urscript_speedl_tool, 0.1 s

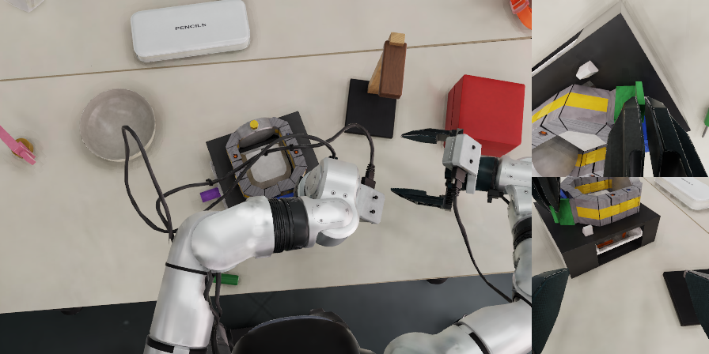R 207 827 225, -92 31 22, 24 1 97, 82. L 59 840 164, -15 99 2, -20 -1 -98, 5. Camera 938, 0 97 24, 100 0 0

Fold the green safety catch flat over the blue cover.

speedl(in_tool([0.000, 0.000, 0.000, 0.00, 0.00, 0.00]), a=5) # right
rq_move(0) # right
speedl(in_tool([-0.020, 0.016, 0.004, 0.14, -0.03, 1.11]), a=5) # left
rq_move(255) # left
